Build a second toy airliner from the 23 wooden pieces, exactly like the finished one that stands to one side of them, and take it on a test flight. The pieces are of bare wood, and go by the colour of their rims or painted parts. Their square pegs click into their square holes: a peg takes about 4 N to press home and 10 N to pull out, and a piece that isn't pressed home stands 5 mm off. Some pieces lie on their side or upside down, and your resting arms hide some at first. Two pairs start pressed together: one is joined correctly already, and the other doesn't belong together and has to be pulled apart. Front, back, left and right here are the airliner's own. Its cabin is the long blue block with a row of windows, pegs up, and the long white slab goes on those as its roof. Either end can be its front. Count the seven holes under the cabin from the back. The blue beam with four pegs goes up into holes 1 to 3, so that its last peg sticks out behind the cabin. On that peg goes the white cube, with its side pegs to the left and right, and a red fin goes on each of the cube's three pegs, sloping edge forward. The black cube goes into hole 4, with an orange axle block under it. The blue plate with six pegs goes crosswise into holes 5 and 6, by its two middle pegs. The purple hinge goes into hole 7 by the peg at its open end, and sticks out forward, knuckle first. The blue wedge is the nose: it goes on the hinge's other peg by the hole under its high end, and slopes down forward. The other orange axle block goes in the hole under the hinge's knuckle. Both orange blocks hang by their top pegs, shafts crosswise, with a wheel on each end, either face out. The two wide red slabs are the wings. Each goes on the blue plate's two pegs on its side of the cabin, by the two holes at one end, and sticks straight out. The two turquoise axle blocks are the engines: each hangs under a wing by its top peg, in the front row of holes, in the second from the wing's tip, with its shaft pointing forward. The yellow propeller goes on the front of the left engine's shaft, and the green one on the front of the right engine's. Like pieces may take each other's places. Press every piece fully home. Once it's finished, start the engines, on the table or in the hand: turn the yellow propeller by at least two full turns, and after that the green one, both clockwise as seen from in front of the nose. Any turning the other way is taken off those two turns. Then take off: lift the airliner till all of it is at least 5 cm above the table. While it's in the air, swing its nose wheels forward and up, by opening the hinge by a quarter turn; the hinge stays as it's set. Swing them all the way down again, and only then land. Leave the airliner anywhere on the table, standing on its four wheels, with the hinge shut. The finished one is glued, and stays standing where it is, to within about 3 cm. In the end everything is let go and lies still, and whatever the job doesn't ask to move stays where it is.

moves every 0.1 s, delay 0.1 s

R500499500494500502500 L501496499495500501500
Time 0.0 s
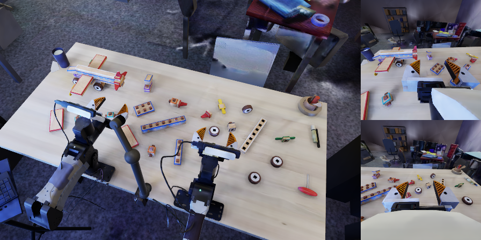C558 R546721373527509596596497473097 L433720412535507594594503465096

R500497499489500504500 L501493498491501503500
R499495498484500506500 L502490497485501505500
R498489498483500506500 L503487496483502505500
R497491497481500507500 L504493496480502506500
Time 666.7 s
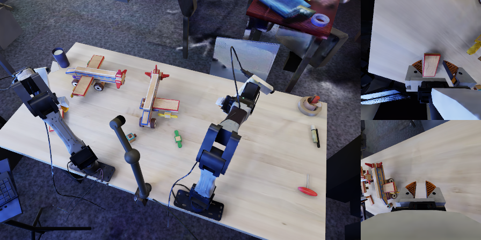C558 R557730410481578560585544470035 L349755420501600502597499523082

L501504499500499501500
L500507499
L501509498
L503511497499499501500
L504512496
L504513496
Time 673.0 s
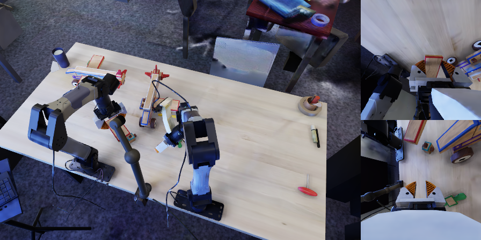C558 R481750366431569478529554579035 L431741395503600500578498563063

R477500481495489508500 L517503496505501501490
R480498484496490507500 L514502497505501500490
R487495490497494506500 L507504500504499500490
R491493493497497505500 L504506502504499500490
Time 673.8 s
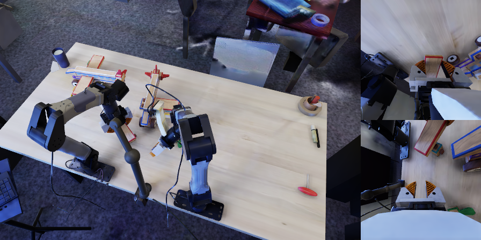C558 R476752362431566470517555582035 L437746393501600503580497561063

R495494492496499503500 L503506502503500500490
R497496493496500502500 L502504502
R499497496 L501503502
R500499498 L500501502
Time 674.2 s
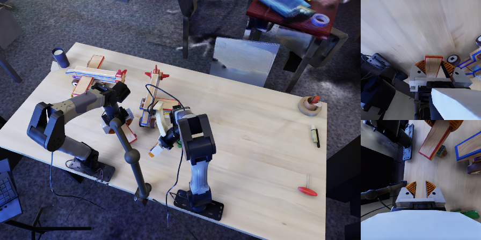C558 R475751361429563468515558580035 L437748393502600504580496560063

L500500502
hold
hold
hold
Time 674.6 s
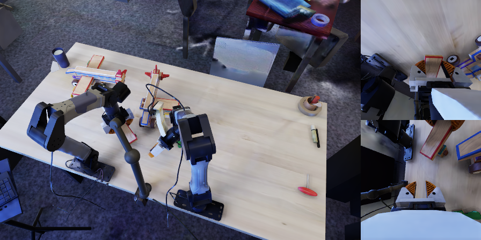C558 R475750360429562467515559579035 L438748393502600505580496560063

hold
hold
hold
L499502500499500500490
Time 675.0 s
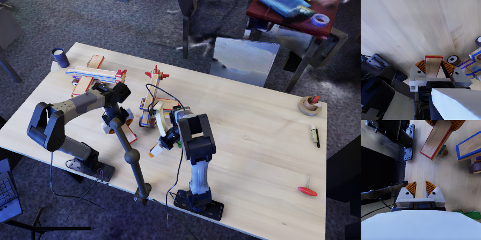C558 R475750360429562467515559579035 L437748393501600505580496560063

L499505499498500501490
L499506498497500502490
L498508497496500503490
L498510497495500503490
L498509497495500503490
L499509499497499501490
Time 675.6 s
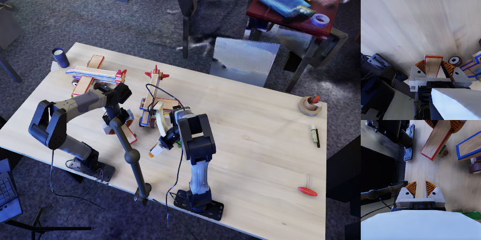C558 R475750360429562467515559579035 L437750393499600503580499561063

L500509501500499499490
L497509500500499500490
L495509499500499502490
L493508498499499503490
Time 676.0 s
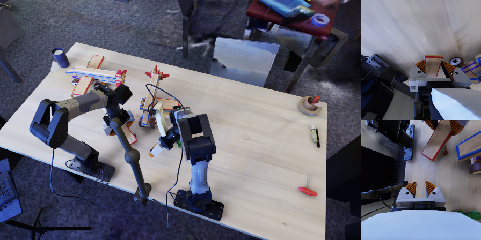C558 R475750360429562467515559579035 L437752393499600503580499561063

L491509497498499504490
L488510497498499506490
L486512496498499507490
L484513495497499508490
L500500500500500500490
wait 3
R504495503502501500500 L498488500
R508490505503503499500 L497476500500500499490
R513482508504506498500 L498467501502502492490
R518475511506508497500 L502462502504505484490
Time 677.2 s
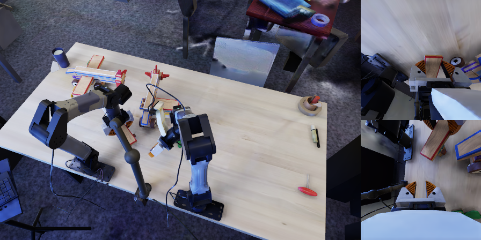C558 R475750361429562468516559579035 L437750392499600503580499561063

R525467511507511495500 L504467499504507480490
R530464510507513493500 L509473495503510479490
R529468506505513492500 L513480494503512482490
R532471503501515489522 L517481493504514480490
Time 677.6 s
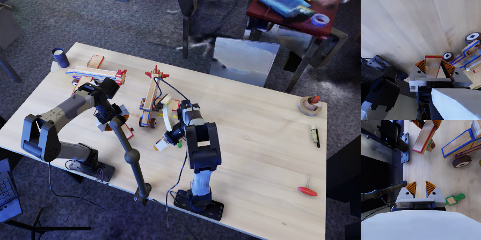C558 R482741366428567482528551581035 L435740394515598510580482558063

R534474501499517486522 L519482492506516478490
R535479500495518483512 L521481492508517477490
R534483499494519482500 L525480493511519476490
R531490499491519481500 L530478496513520476490
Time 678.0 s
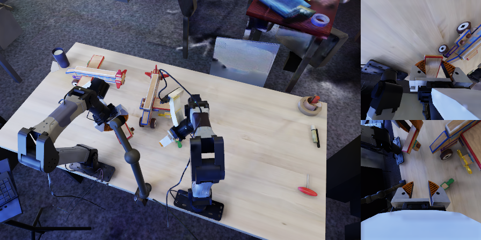C558 R492733368434575495546546576057 L438736391532594513581465547063

R529496499489519481500 L532477499515520475490
R527501502488519480500 L534475501516520475490
R525504505488519480500 L534473503517520475490
R522510507487518479500 L536471503518520476490
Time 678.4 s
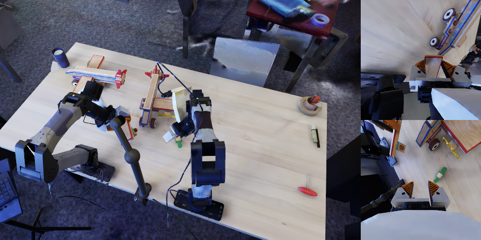C558 R499731370448585498566542562057 L445732389551584517579446530063

R520515509487517478500 L536469504519520475490
R516519511487516478500 L537466503520520475490
R515520514488515477500 L538464502521520475490
R513523517490515476500 L538460501521520475490
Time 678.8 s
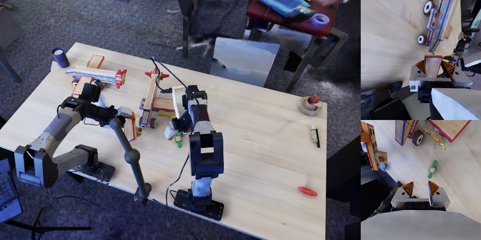C558 R503736373464593493582535544057 L452727389568571519570430510063

R511526519491514475500 L538458499522520475490
R508527518493512476500 L537457497521521476490
R507525517496511479500 L534458496519519477490
R507520515498509482500 L529460496517517479490
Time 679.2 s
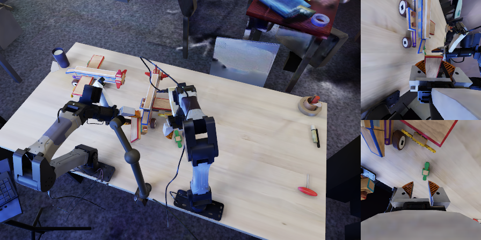C558 R504744378483597484593521531057 L461720388582555517557419490063

R507515513500507485500 L524463495515515482490
R506512513502504488500 L520466495513513484490
R505510510502503490500 L518468495511512486490
R504509508502502492500 L515472494510511487490
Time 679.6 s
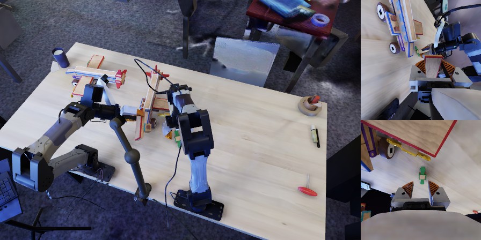C558 R504750381494598482596510525057 L466714387589544513546415476063

R503508508502501493500 L514474494509510488490
R503508508501501493500 L513476494508509489490
R502507508501500493500 L513476494508509489490
R502506507501500494500 L511476494508509489490
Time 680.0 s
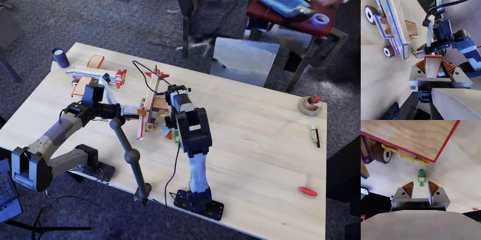C558 R504752382498598482597506523057 L469711387591539511541413471063

R503504505502500495500 L509478495507508491490
R503502504502500496500 L507480496506507492490
R504501504502499496500 L506482496506506493490
R503500503501499497500 L506482496506506493490
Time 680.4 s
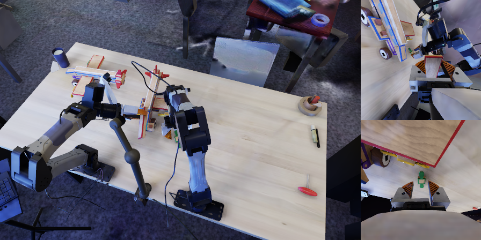C558 R504754383500598482598504522057 L470710386593537510538413469063

R503500502501499497500 L506483496506506493490
R503500502501499497500 L506483496506506493490
R503501501501499497500 L505485497505505494490
R502501501 L503489497504504496490
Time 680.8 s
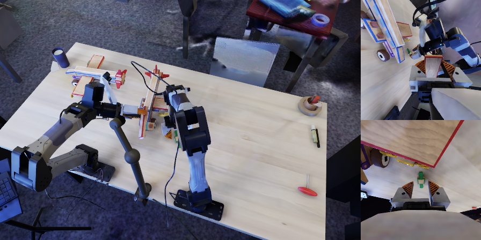C558 R504754384501598482598502522057 L471708386594533508534413465063

L502493498502502498490
L501496499
L500498501
L500498501
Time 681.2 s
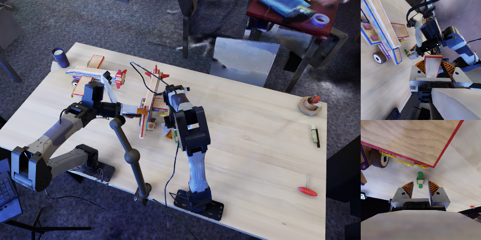C558 R505754384503598483597501523057 L471706385595531506530412463063

L500499501
L500499502
L500499502
L500499502
L500499502
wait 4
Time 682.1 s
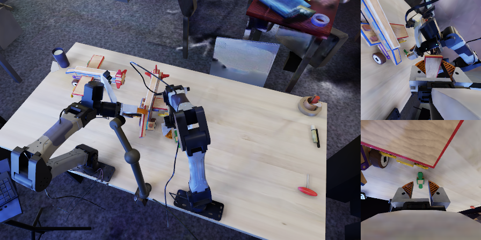C558 R505754384503599483597501523057 L471705385595530506530412462063

hold
R500504499
R500507498
R500509498
R501510496
R501511496
R501512495
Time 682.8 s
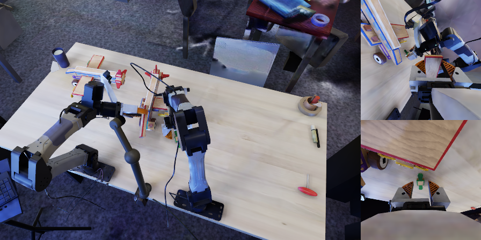C558 R505756384503599484597501523057 L471705385595531507531413463063

R500510496
R500507497
R500504498
R500503497
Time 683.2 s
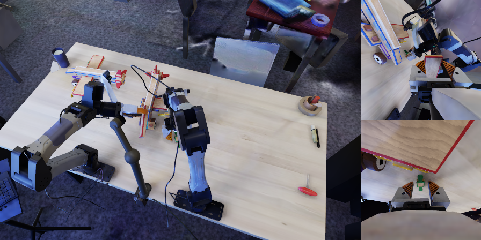C558 R505758384503599484597501523057 L471705385595531507531413463063

R500502496
R500502496
R500501498
hold
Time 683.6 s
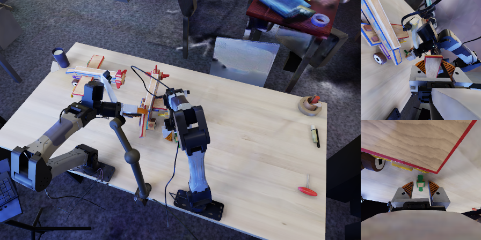C558 R505759383503598483597501523057 L471705385595531507531413463063

hold
hold
R500499500500499500460
R500499500500499500460
R500499500500499500461
